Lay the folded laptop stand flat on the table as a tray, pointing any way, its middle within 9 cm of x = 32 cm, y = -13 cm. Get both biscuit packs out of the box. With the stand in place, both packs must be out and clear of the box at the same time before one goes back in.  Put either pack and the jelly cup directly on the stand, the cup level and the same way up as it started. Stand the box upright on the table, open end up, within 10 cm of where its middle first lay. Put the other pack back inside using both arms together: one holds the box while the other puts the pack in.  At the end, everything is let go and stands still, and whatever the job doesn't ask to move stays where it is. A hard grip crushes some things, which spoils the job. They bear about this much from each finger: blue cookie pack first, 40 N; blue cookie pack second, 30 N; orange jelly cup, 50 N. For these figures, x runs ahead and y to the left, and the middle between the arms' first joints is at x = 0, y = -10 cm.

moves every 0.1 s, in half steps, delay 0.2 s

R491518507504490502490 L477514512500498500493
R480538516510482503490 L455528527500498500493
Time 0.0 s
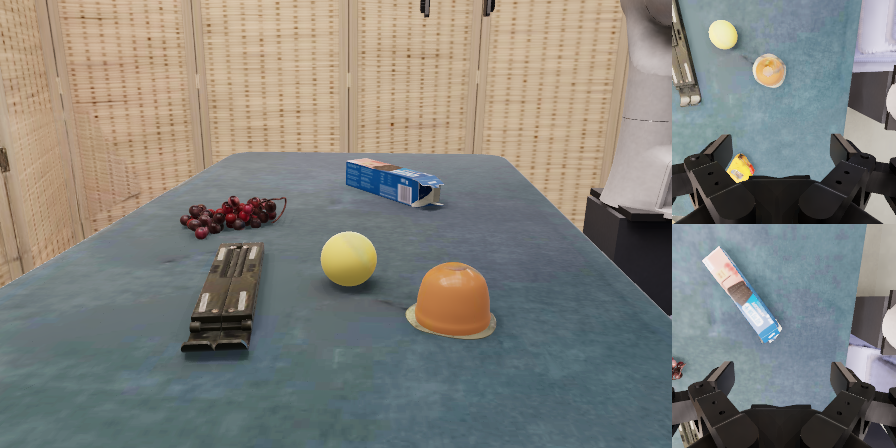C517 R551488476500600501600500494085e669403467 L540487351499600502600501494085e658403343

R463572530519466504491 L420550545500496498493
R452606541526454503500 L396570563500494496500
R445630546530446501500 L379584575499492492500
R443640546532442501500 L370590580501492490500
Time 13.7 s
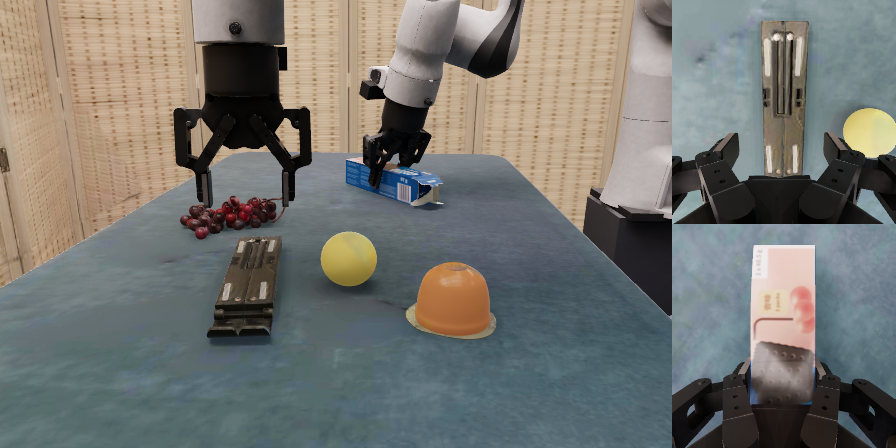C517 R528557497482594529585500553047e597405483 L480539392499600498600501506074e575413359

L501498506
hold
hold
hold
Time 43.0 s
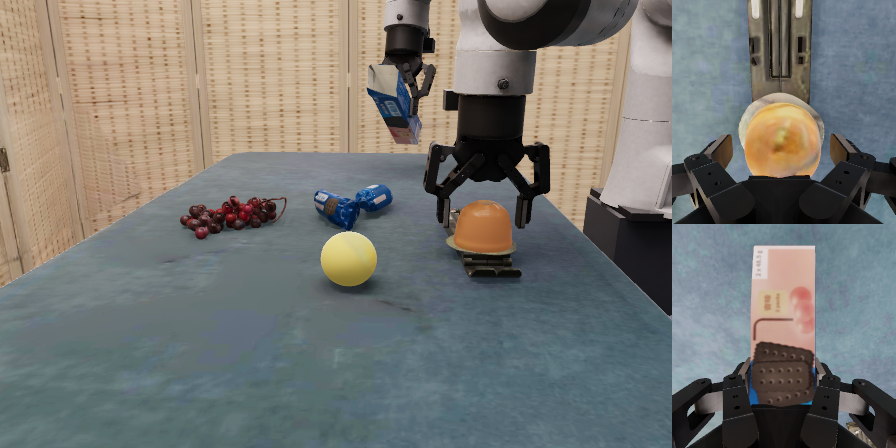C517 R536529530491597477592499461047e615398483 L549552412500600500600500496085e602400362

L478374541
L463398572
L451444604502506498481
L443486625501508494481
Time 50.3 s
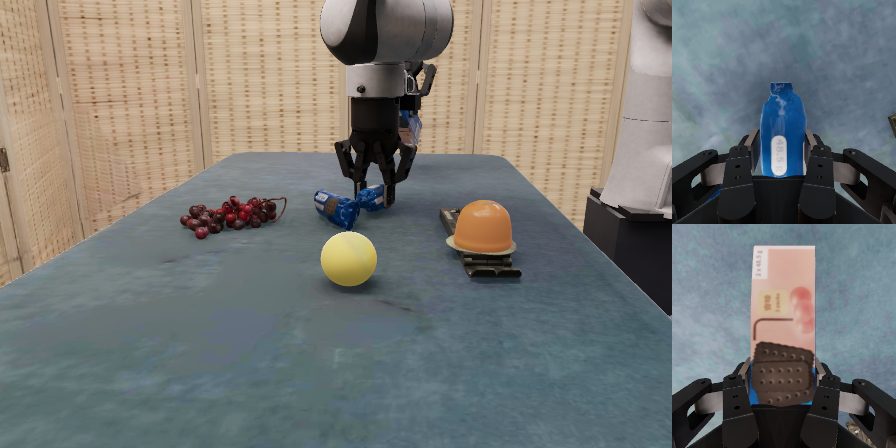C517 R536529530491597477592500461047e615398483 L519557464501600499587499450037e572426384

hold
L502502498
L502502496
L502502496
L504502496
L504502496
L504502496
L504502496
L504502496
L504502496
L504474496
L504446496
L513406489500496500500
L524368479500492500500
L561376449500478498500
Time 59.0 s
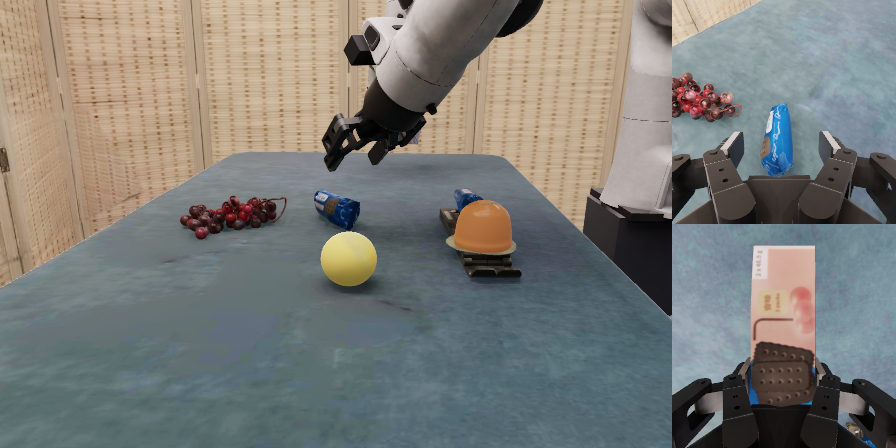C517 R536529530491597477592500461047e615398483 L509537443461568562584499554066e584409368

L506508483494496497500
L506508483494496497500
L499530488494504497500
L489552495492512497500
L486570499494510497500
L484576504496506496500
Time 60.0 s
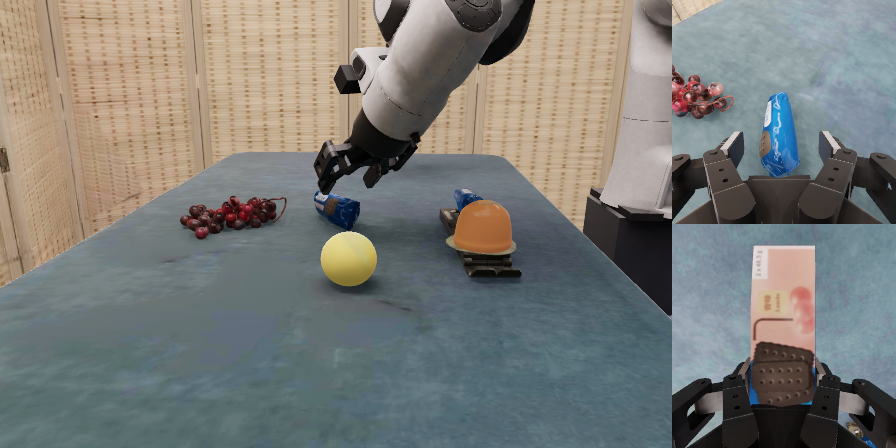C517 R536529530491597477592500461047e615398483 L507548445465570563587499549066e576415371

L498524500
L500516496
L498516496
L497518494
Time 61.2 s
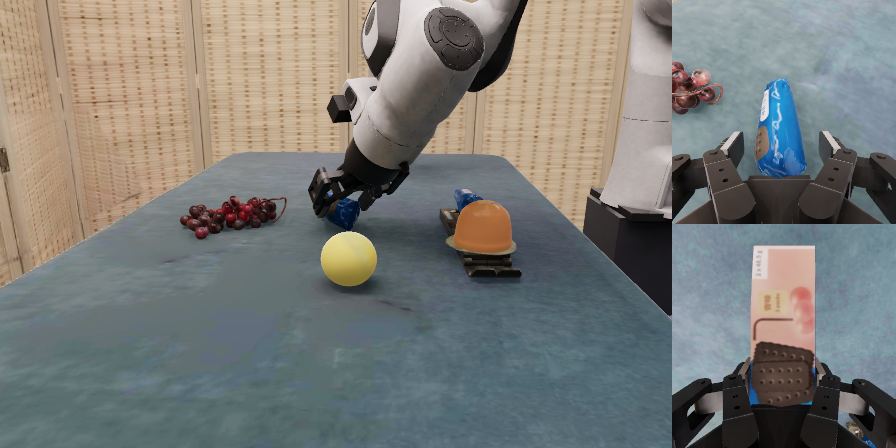C517 R536529530491597477592500461047e615398483 L506555448466570563588500547066e572421374

L503502490
L503502490
L503504490
L503504490
L503502490
L503502490
L503502490
L503502490
L503502490
L503502492
L503502492
L503502494
L503502494
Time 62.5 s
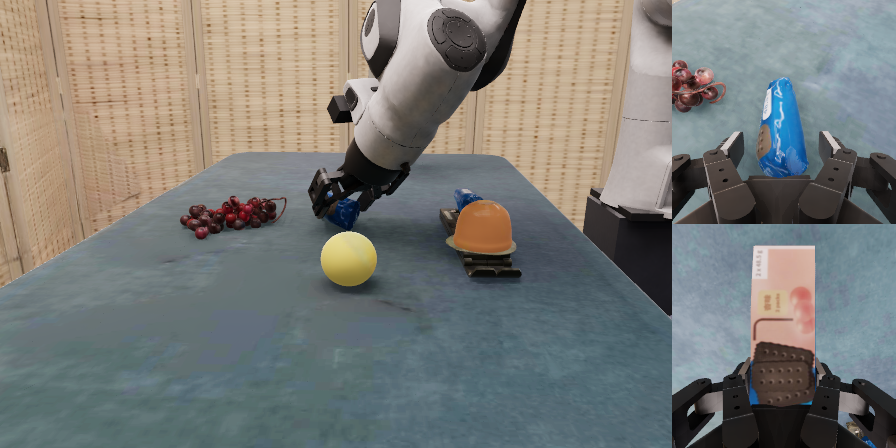C517 R536529530491597477592500461047e615398483 L505556447465570562587500549066e572421374

L503502494
L505502493
L505500493
L506500495
L506500495
L506500495
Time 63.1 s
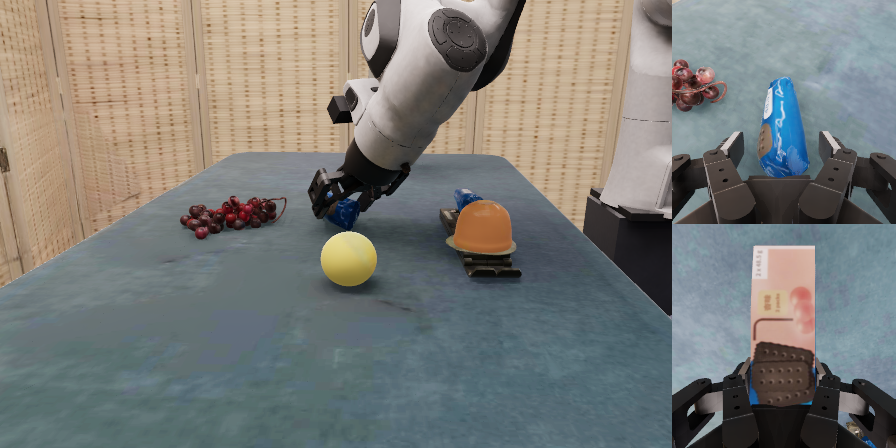C517 R536529530491597477592500461047e615398483 L505556447465570562587500549066e572421374

L503500494498500498460
L503500494498500498460
L503500494498500498460
L503500494498500498474
L504500496498500498488
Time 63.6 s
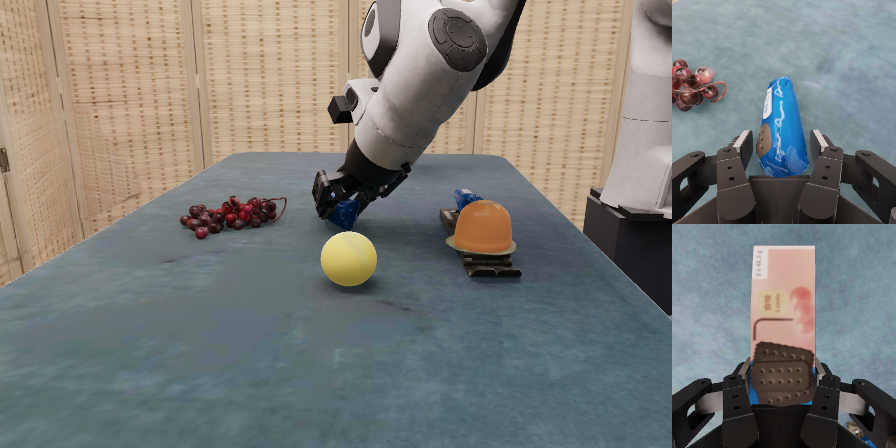C517 R536529530491597477592500461047e615398483 L505556447465570562587500549044e572421374

L504500496500500498488
L504500498500500498488
L504500498
L504500498
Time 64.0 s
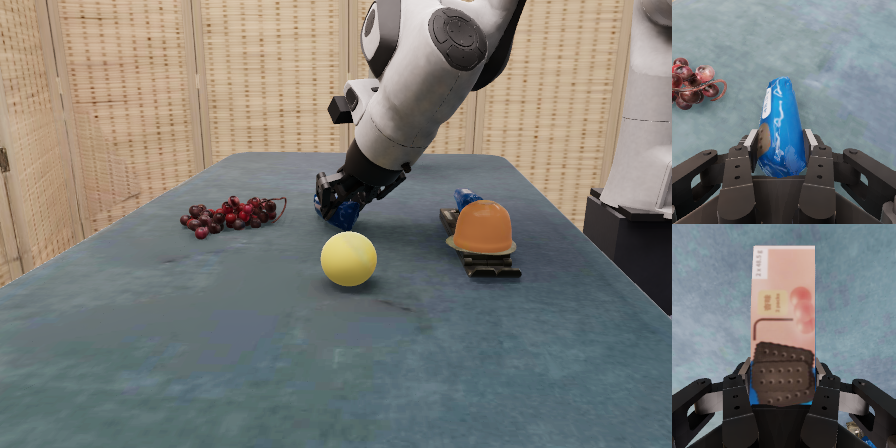C517 R536529530491597477592500461047e615398483 L506556446465571561587500549037e572421374

L504500498
L504500498
L504498498
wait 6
L501472490
L500444480500504500490
L496424466500520502490
L495408454502534502490
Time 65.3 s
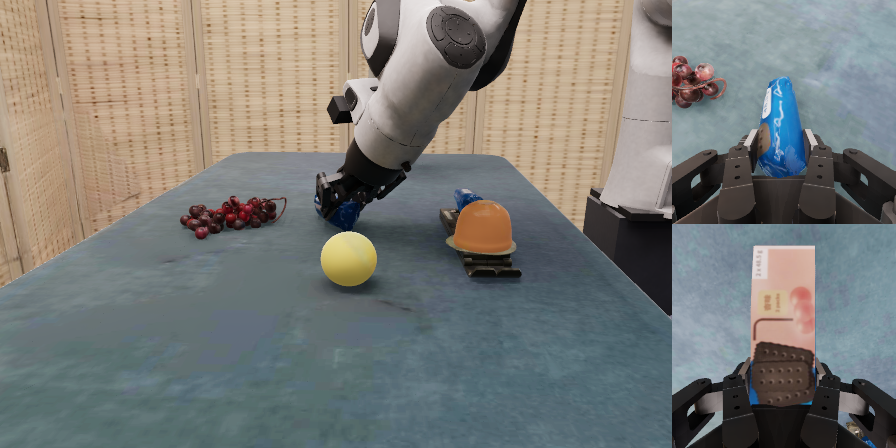C517 R536529530491597477592500461047e615398483 L506555446467572561588499548037e572420372

R493506473 L494408446502544504490
R484512443 L498416444504550502490
R474520402 L506418447500552500490
R466524371 L513418448496552498490
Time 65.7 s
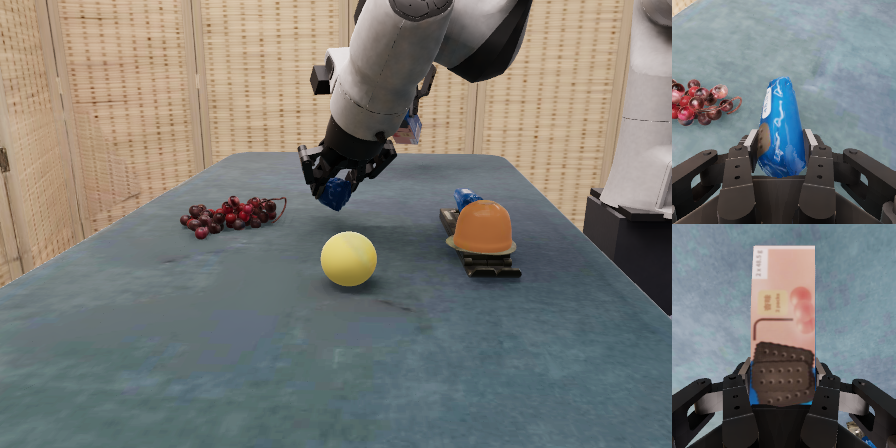C517 R535530528491597478592499461047e615398482 L501544440479572566596501529037e575414364

R462524353 L511402449484548500490
R462520347 L507388449474544503490
R462518349497504506490 L502374447466538504490
R464516353497504506490 L501368450462534506490
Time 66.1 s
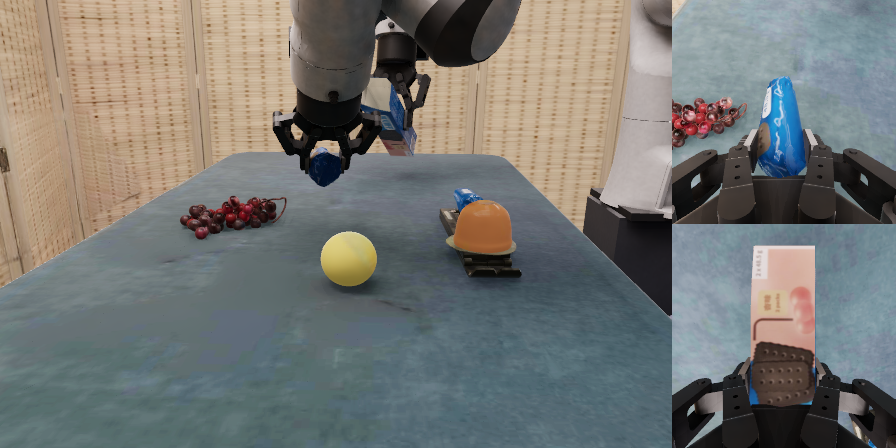C517 R530535509494598479593498463047e613398479 L500533431497577563600502502037e581408358

R465514357496504504490 L497366452462534506490
R465512359494504505490 L493366454462534506490
R465504375494506503490 L489370455460534504490
R466496393494506503490 L487374453460532504490
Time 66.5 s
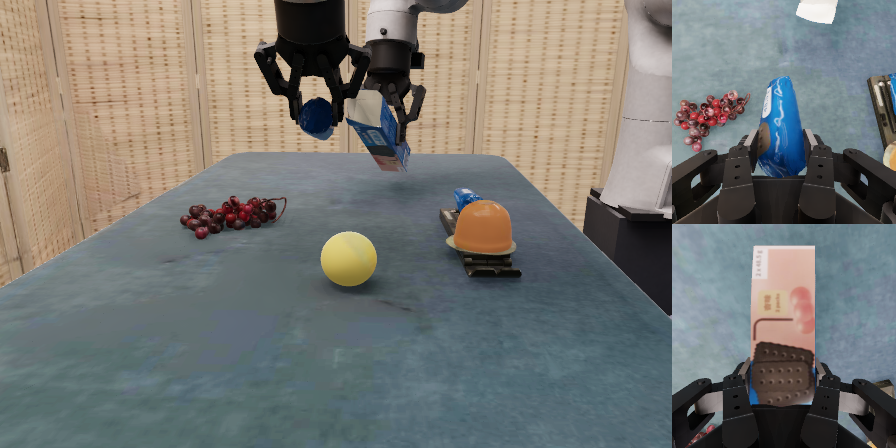C517 R524537487492598480593500463047e611398475 L498514423504589545598505483037e591403356

R469486415494506503490 L491396473462530504490
R468476427494504503490 L499416494466528502490
R473476453494504503490 L515464529478520498490
R479480472494504503490 L526502554488512497490
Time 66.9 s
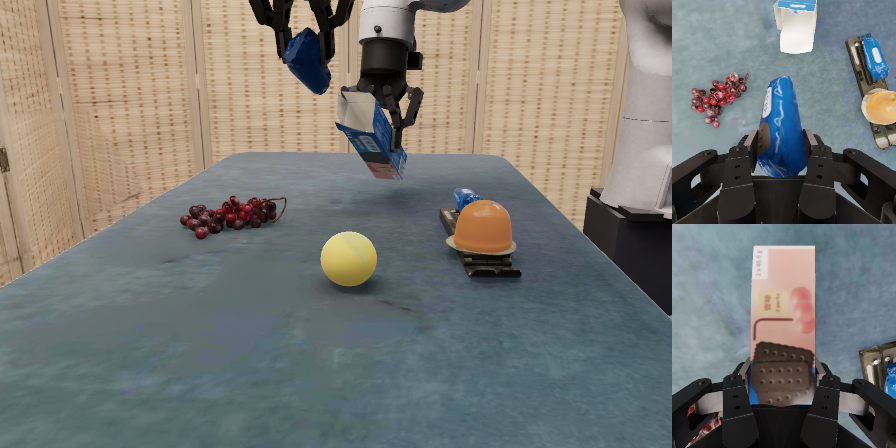C517 R521537472492598480593500462047e611398472 L495498416505597523594503466037e597400356

R487484487 L531532565493508495490
R491488495 L531548567497504494490
R491488495 L519540548
R491488495 L507528529
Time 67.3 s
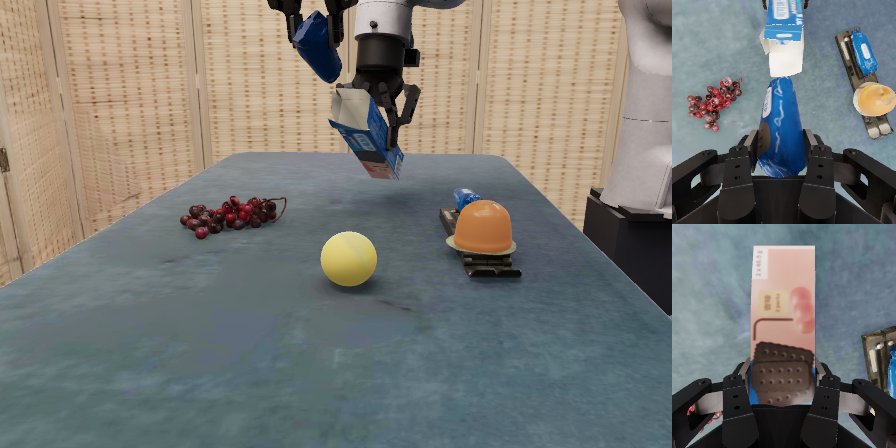C517 R519536469491598480592501462047e611398471 L500498424506598518592501461037e596401358

R491488495 L499514510
R491488495 L496504502
R491488495 L496502502
R493488495 L496502502
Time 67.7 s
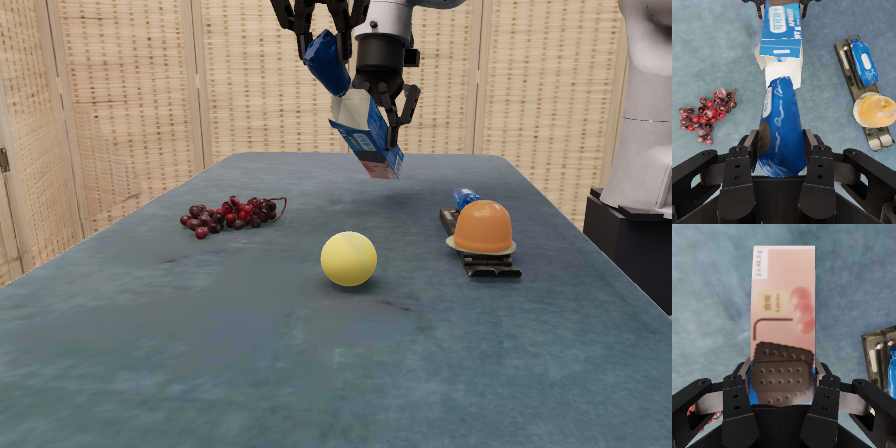C517 R519536469491598480592501462047e611398471 L501501427507598518592500461037e595402359

R495490494 L496502502
R500494496
R502496496
R504496496
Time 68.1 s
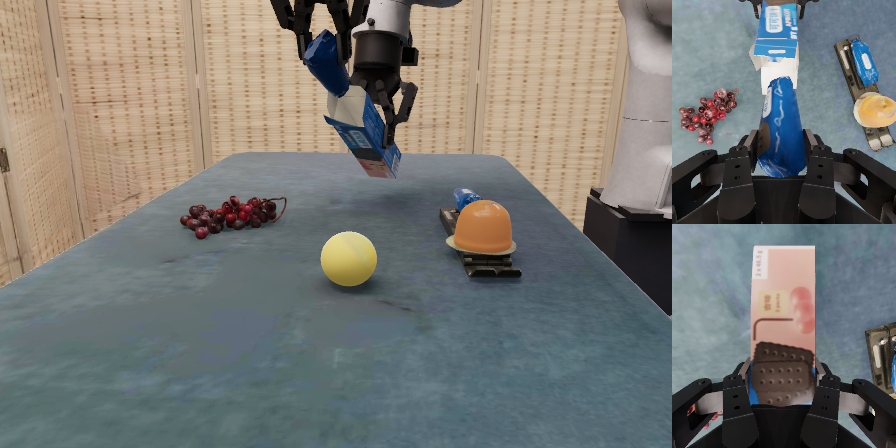C517 R517535469490597479592501461047e611398471 L501501427507598518592500461037e595402359

R504496496 L498502504
R504496496 L499502506
R504496496 L499500506
R504496496 L499500506
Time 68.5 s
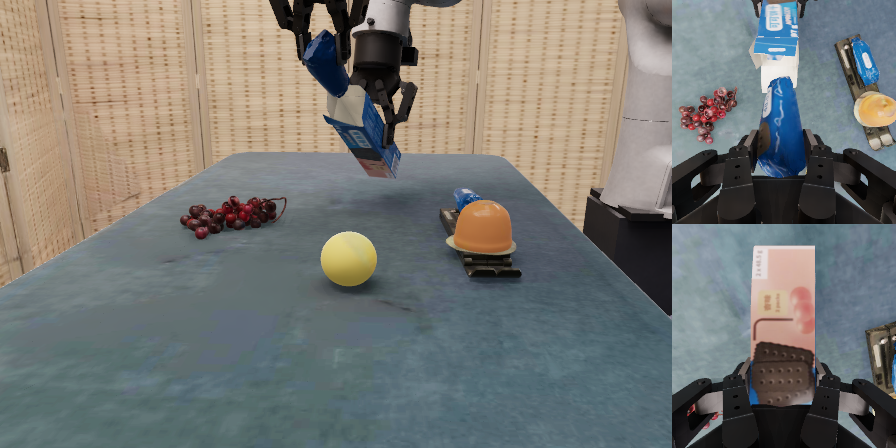C517 R517535469490597479592501461047e611398471 L501501427507598517592500461037e595402359

R502496498 L498500504
L498500504
L498500504
L498500504
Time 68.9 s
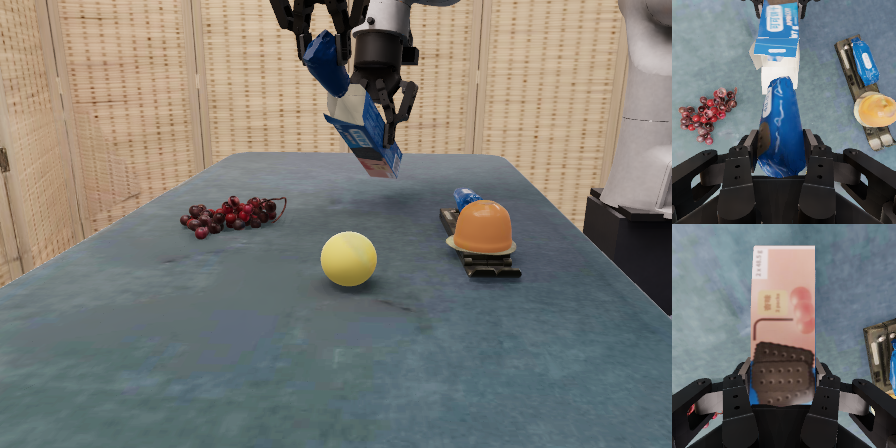C517 R518534468490597478592500460047e611398471 L501501427507598517592500461037e595402359

L498500504
L498500504
L498500504
L498500504
hold
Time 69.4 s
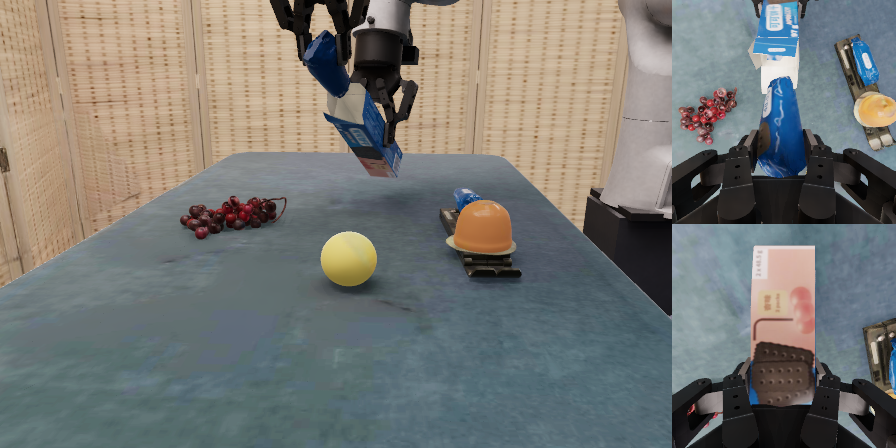C517 R518534469490597478592500460047e611398471 L501501427507598517592500461037e595402359

hold
hold
hold
hold
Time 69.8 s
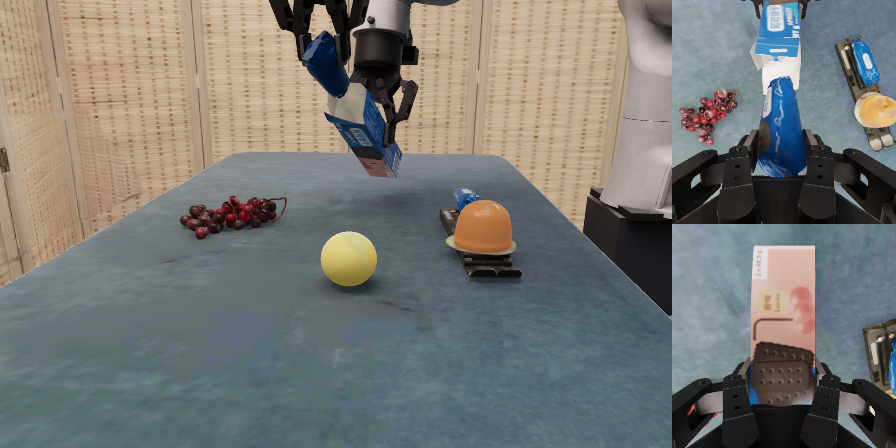C517 R518534468490597478592500461047e611398471 L501502428507598518592500461037e594402359

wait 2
L504502504
L505506510
L507510513
L508512515500502500490
L508514515
L508514515
L507510511
